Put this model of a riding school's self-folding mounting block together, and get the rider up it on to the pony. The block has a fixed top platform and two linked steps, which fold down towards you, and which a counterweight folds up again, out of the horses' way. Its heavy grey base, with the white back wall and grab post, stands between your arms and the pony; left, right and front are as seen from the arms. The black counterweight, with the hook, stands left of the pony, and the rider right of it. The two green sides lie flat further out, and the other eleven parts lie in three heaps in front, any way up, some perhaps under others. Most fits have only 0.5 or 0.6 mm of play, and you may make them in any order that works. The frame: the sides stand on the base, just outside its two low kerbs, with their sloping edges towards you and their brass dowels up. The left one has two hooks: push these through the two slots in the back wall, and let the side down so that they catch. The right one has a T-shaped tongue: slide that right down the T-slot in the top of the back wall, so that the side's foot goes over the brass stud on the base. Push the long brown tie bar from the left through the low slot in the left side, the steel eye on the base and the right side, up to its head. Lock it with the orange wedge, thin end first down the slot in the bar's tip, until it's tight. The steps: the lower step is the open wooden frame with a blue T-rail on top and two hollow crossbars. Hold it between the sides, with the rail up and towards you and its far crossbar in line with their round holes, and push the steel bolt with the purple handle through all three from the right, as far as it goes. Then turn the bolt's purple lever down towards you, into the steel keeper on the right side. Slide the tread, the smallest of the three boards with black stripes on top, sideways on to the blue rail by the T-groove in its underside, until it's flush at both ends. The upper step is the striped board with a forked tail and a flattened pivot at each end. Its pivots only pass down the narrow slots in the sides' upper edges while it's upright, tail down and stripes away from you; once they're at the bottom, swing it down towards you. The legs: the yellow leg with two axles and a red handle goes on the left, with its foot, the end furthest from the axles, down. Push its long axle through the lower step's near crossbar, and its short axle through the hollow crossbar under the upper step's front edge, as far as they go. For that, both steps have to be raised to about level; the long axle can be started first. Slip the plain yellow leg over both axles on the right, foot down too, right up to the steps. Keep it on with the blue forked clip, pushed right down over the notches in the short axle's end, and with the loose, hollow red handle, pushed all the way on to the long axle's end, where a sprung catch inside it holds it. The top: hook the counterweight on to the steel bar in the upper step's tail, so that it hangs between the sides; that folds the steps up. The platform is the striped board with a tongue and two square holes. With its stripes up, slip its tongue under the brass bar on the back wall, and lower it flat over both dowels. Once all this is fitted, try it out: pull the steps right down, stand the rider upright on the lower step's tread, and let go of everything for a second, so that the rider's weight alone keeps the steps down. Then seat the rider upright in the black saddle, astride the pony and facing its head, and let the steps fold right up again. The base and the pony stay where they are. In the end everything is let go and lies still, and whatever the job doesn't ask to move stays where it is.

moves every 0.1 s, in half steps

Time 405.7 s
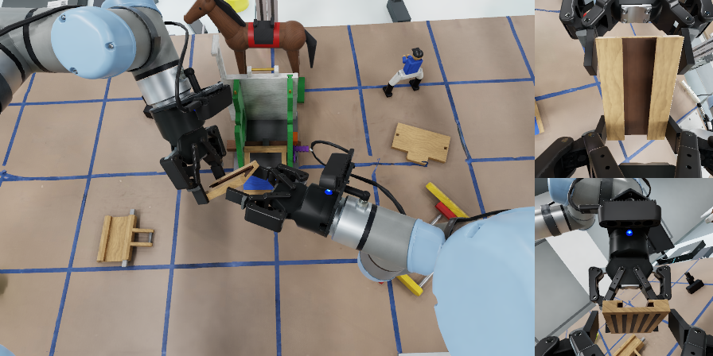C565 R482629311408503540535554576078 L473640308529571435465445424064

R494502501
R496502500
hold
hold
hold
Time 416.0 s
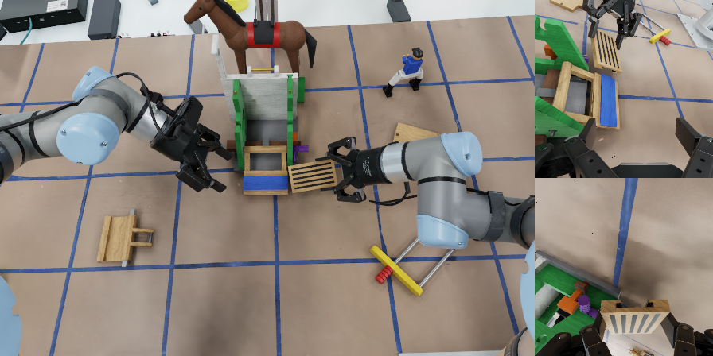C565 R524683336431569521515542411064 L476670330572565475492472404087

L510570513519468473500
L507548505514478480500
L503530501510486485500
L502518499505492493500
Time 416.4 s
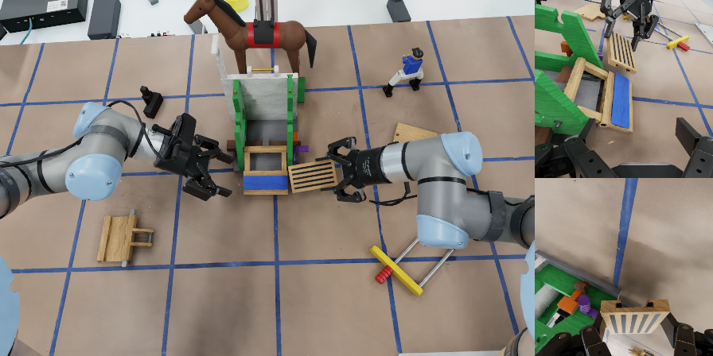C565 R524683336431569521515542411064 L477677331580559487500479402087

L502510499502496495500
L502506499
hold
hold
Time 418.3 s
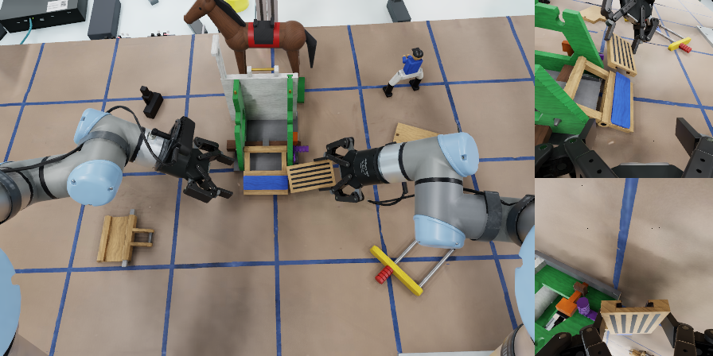C565 R523684337430569521515542411064 L477678331581558488501479402087

R495506503
R497506502
R497506502
R498506501
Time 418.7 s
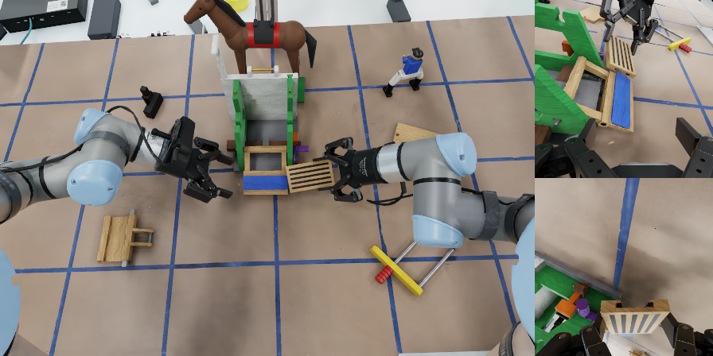C565 R523685337430569521515542411064 L477678331581558488501479402087

R498504501
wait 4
R500502500
hold
R501502502
R501504502
R501504502
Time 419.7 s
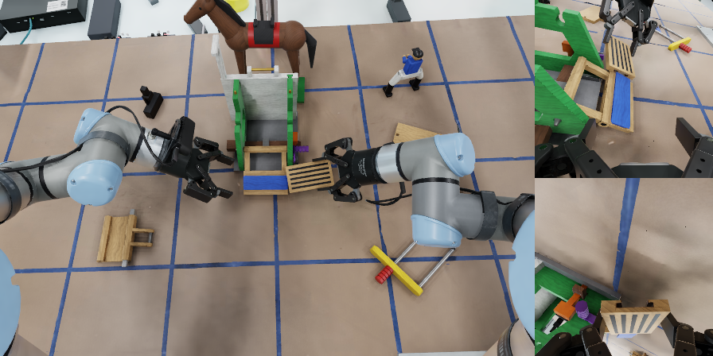C565 R523686337431569521515542411064 L477678331581558488501479402087

R501504502
hold
R499502503
hold
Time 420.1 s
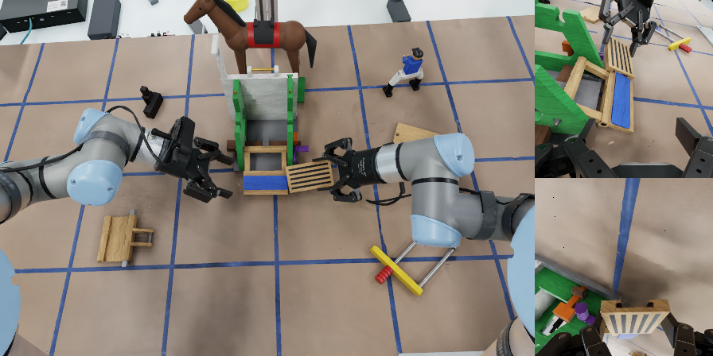C565 R523686337431569521515542411064 L477678331581558488501479402087

hold
hold
hold
R501500497
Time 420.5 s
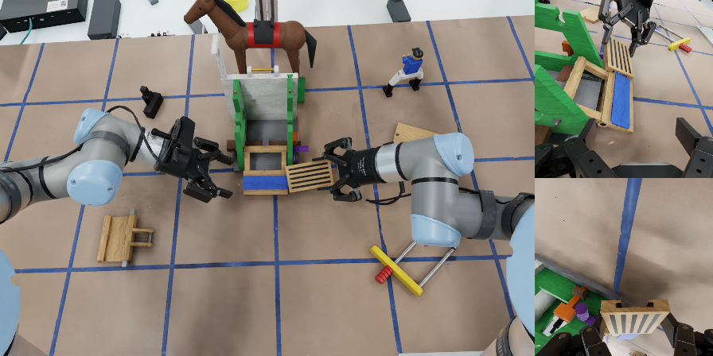C565 R523686338431569521515543411064 L477678331581558488501479402087

R501502497
R500502496
R502502495
R501504493
R501504493
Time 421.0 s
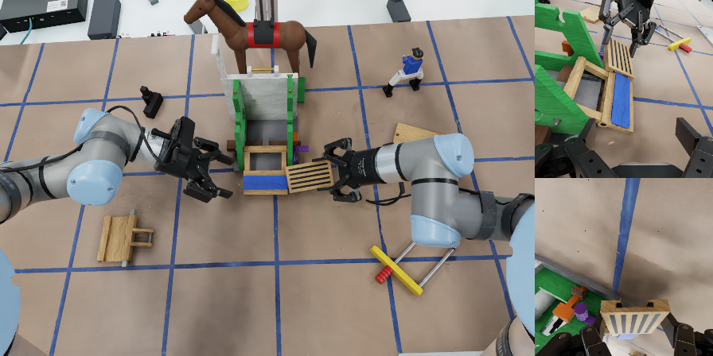C565 R523687337431569521515543411064 L477678331581558488501479402087

R501504493
R501502493
R501502493
R501502493
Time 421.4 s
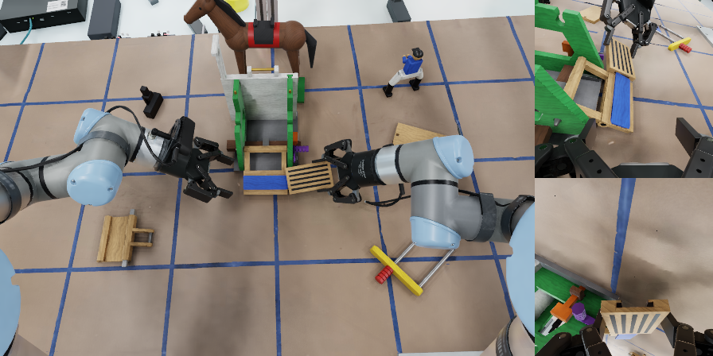C565 R523687337431569521515543411064 L477678331581558488501479402087

R502502495
R502502495
R502502495
R502502496
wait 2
R501500497
R500502496500504500490
R500502496
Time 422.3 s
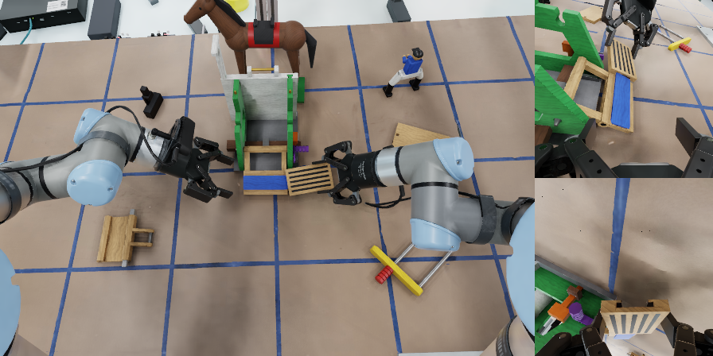C565 R523687336431569521515543411064 L477678331581558489501479402087

R500502496499508503490
R499502494499508503490
R499502494499508503490
R499502494500508504490
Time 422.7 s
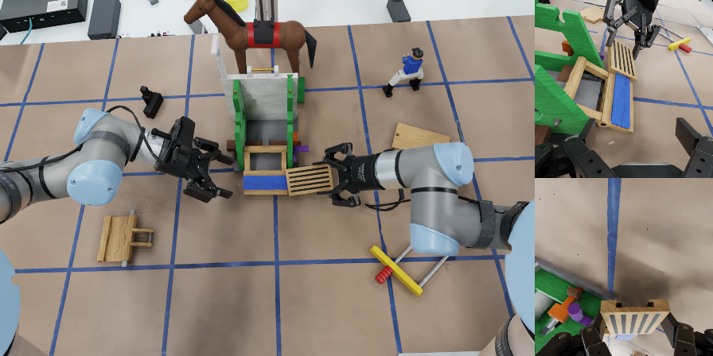C565 R523687335431568523512543410064 L477678331581558489501479402087

R501502493500508504490
R501502493500508504490
R499502494500508504490
R499502494500508504490
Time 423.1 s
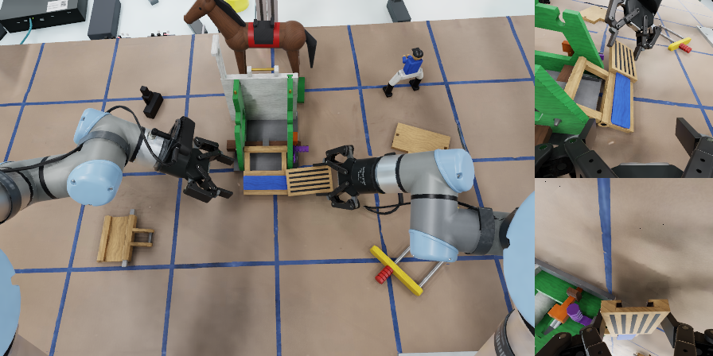C565 R523688335430567526508543410064 L477678331581558489501479402087

R499502494500508504490
R499502494500508504490
R497502495499508503490
R497502495499508503490
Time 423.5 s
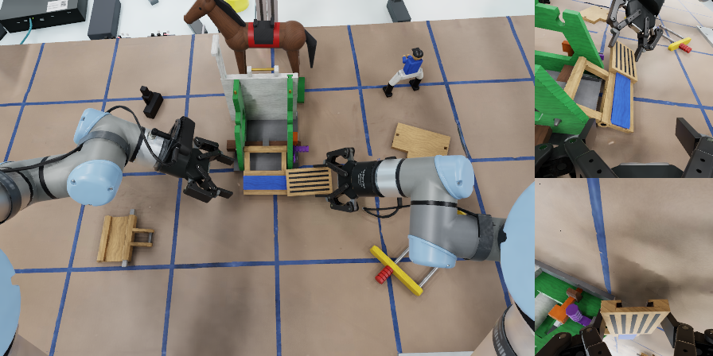C565 R522688334430566528505543410064 L477678331581558489501479402087

R495502496499508503490
R494502494499508503490
R494502494499506503490
R494502494500506504490
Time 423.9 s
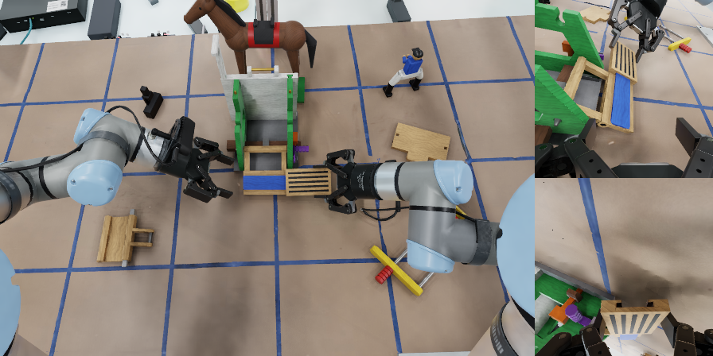C565 R522688334430565530501543410064 L477678331581558489501479402087

R493502495500506504490
R495502496
R496500498
hold
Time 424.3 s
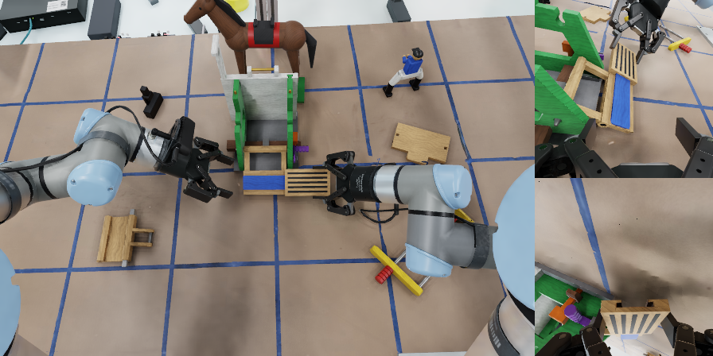C565 R521688334430564532499543410064 L477678331581558489501479402087

hold
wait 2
R496498498497500499490
R496498498
R495498498
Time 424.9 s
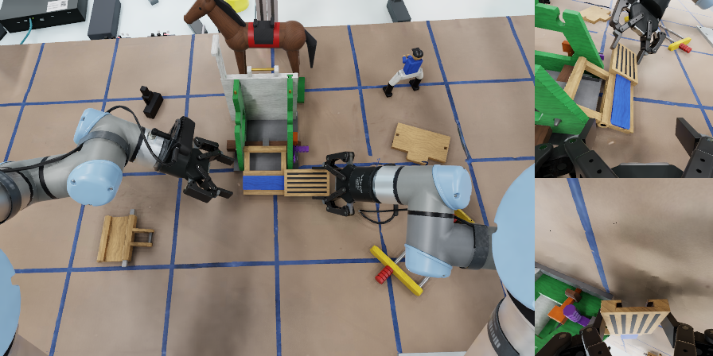C565 R521688333430564532498543410064 L477678331581558489501479402087

R496496500496502498490
R494496501
R493496499
R496498500
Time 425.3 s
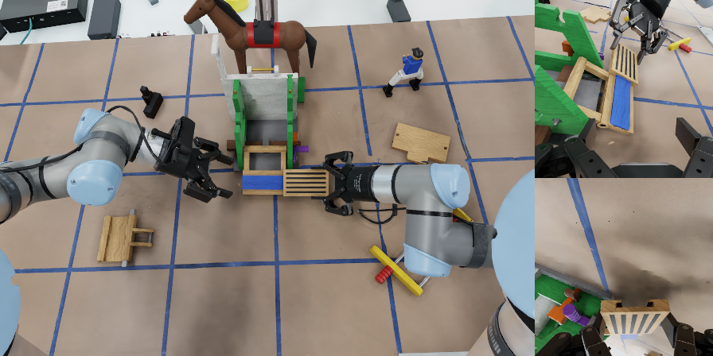C565 R520688333431565531498542409064 L477678331581558489501479402087

R494498501
R494498501
R494498501
R494498501
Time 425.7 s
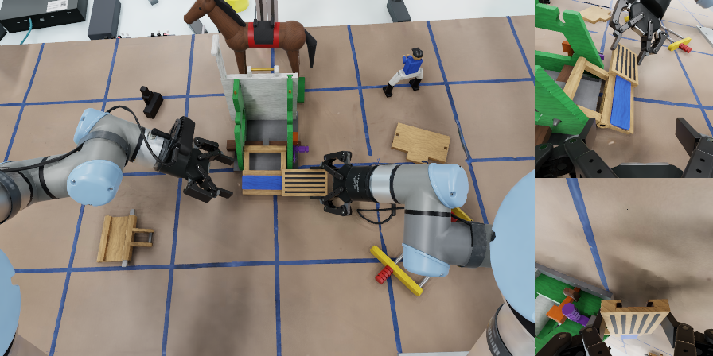C565 R520688333431565531498541409064 L477678331581558489501479402087

R494498501
R496500500
R494500501
R494500501
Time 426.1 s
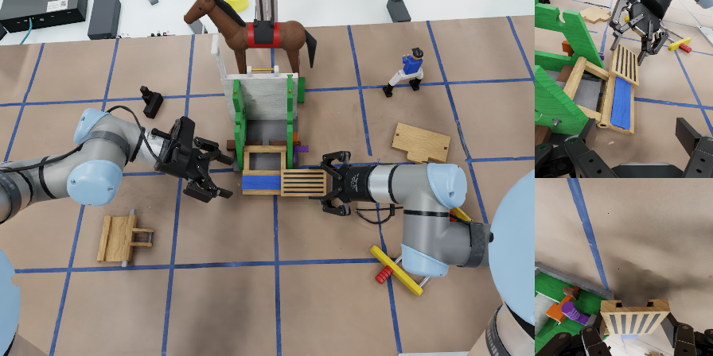C565 R519688333431565531498541409064 L477678331581558489501479402087

R494500501
R494500501
R494500501
R495500503
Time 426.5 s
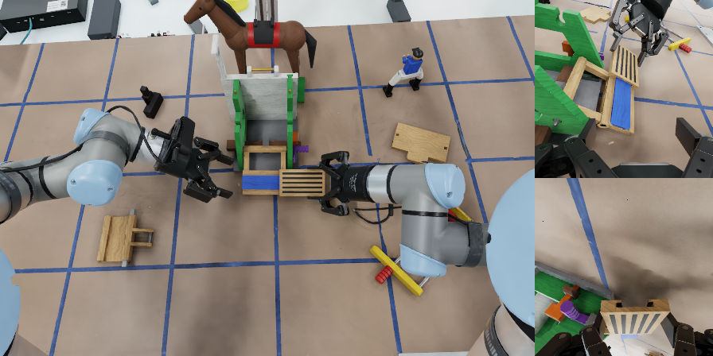C565 R518688333431565531498541409064 L477678331581558489501479402087

hold
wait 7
R497500499
R495500498
R492500498
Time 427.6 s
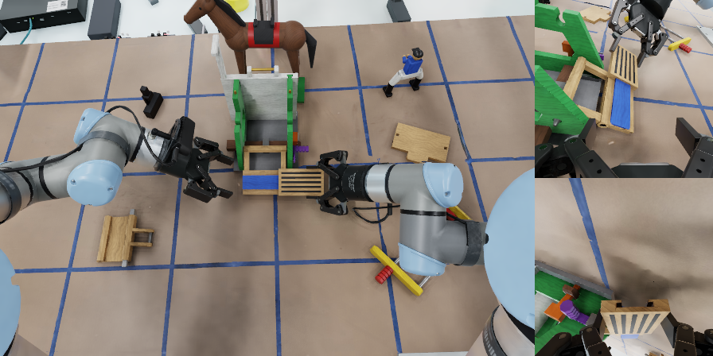C565 R518688333431565531498541409064 L477678331581558489501479402087

R490500499
R488500500
R488500500
R488500500
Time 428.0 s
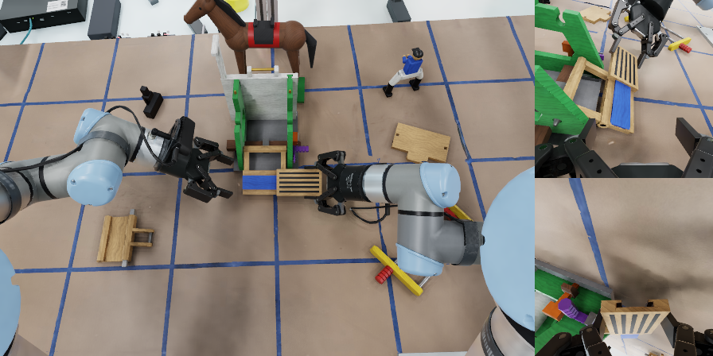C565 R516688333431565531498541409064 L477678331581558489501479402087

R488500500
R488500500
R488500500
R491500500
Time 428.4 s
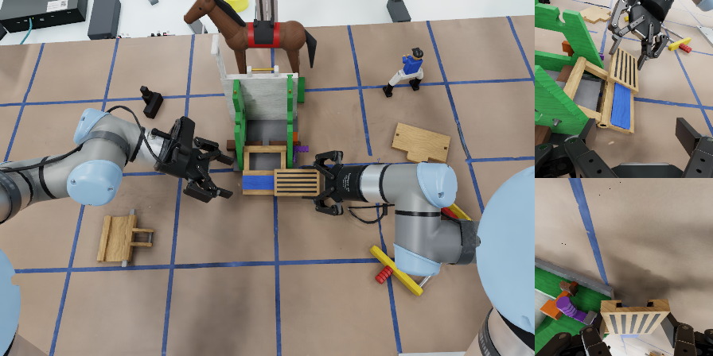C565 R515688333431565531498541409064 L477678331581558489501479402087

R491500500
R491500500
R491500500
R491500500
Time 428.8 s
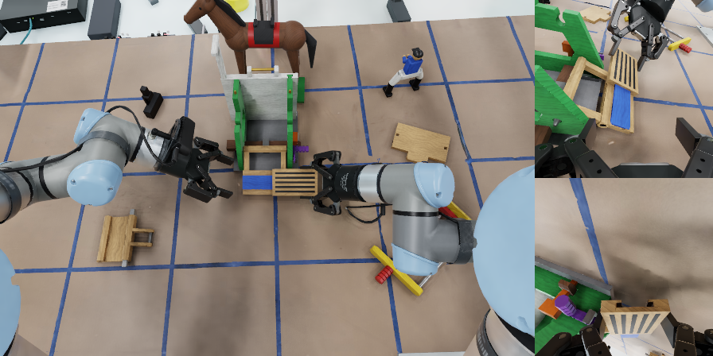C565 R514688333431565531498541409064 L477678331581558489501479402087

R491500500
R493500499
R493500499
R493500499
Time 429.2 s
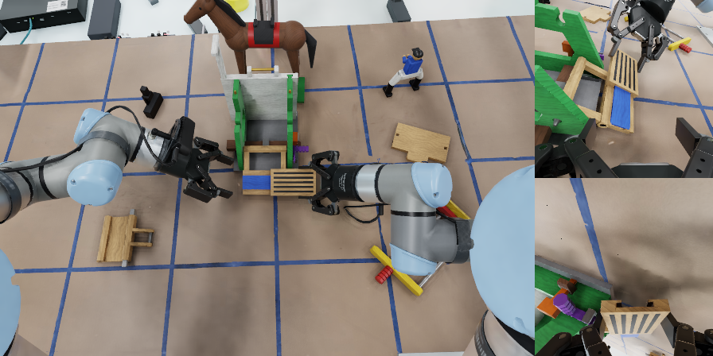C565 R513688333431565531498541409064 L477678331581558489501479402087

R492500498
R490500499
R490500499
R491500500
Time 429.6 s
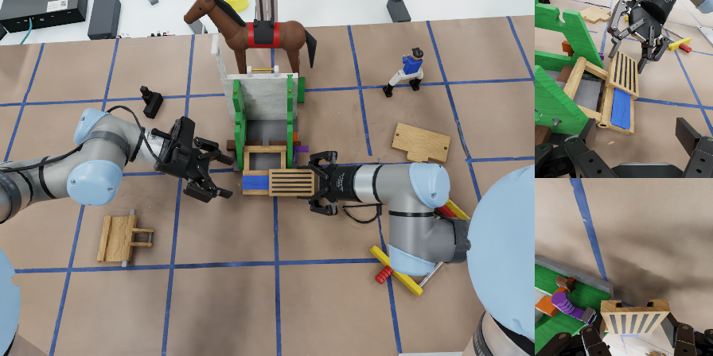C565 R512688333431565531498541409064 L477678331581558489501479402087

R493500499
hold
hold
hold
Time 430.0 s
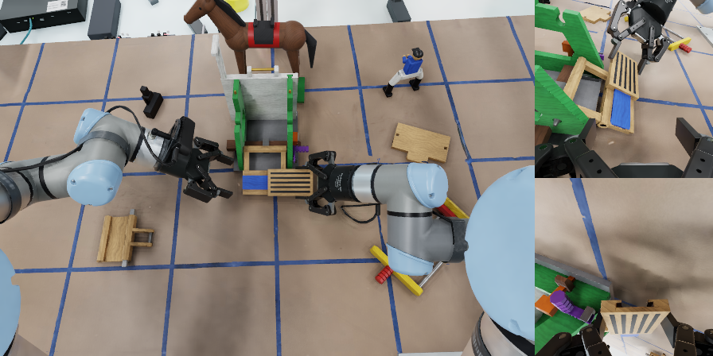C565 R511688333431565531498541409064 L477678331581558489501479402087

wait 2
R496500500
R493500499
R488500500
R487500501
R485500502
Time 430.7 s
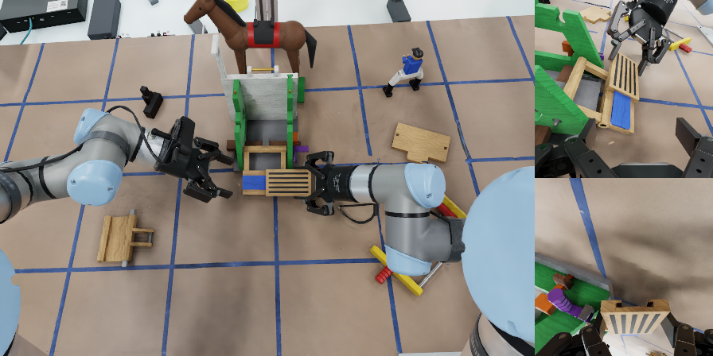C565 R510688333431565531498541409064 L477678331581558489501479402087

R485500502
R487500501
R487500501
R488500500
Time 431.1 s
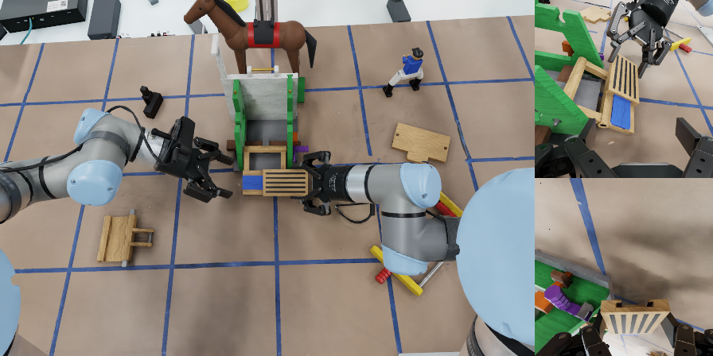C565 R508688333431565531498541409064 L477678331581558489501479402087

R488500500
R489500501
R489500501
R491500500
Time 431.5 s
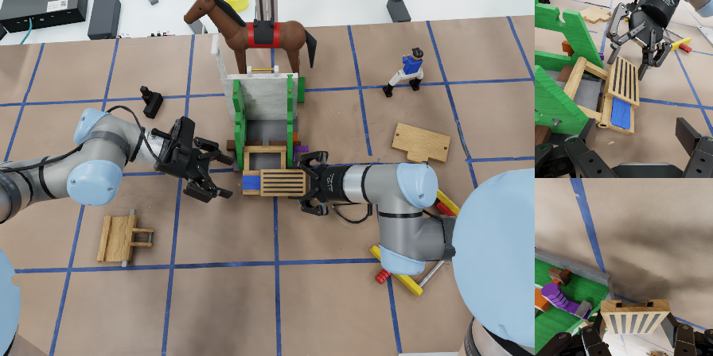C565 R507688333431565531498541409064 L477678331581558489501479402087

R491500500
R491500500
R491500500
R491500500
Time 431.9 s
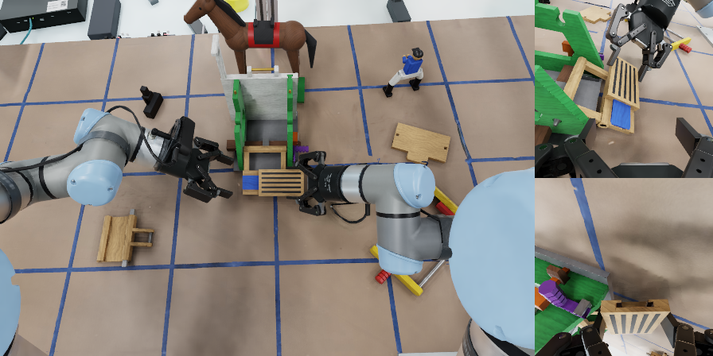C565 R506688333431565531498541409064 L477678331581558489501479402087

R493500499
R494500501
R494500501
R494500501
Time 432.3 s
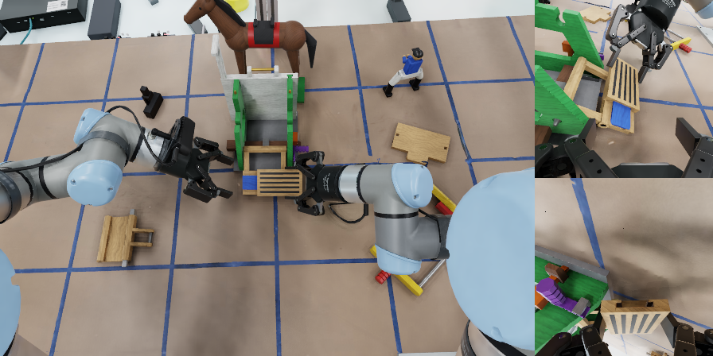C565 R505688333431565531498541409064 L477678331581558489501479402087

R494500501
R494500501
R494500501
R496500500
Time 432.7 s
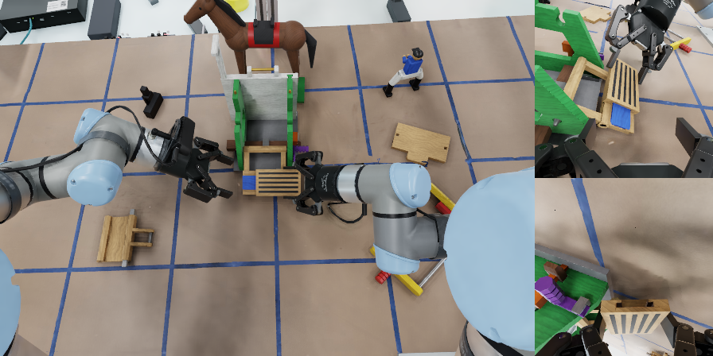C565 R504688334431565531498541409064 L477678331581558489501479402087

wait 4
R496500500
R491500500
R487500501
R482500501
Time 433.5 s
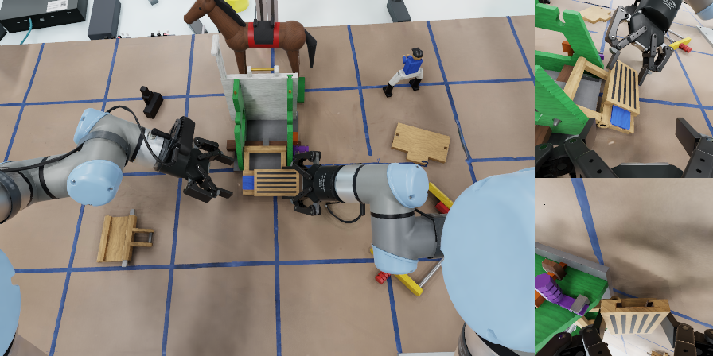C565 R503688334431565531498541409064 L477678331581558488501479402087

R482500501
R482500501
R484500500
R487500501
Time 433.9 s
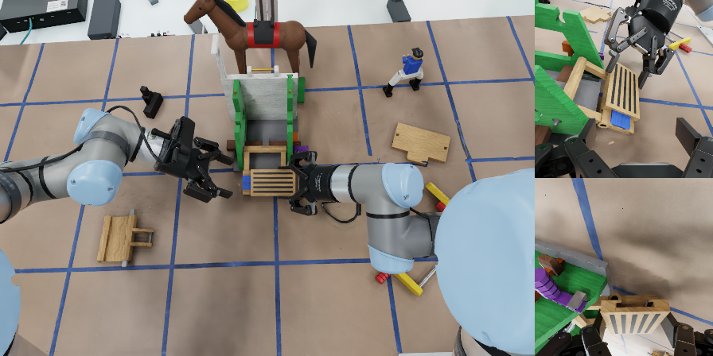C565 R501688334431565531498541409064 L477678331581558488501479402087

R487500501
R487500501
R491500500
R491500500
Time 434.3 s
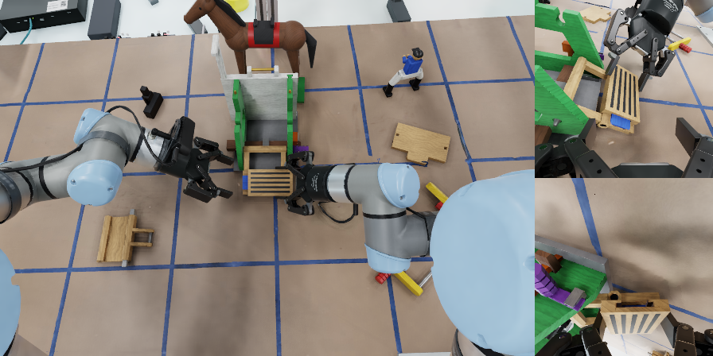C565 R499688334431565531498541409064 L477678331581558488501479402087

R491500500
R491500500
R491500500
R493500499
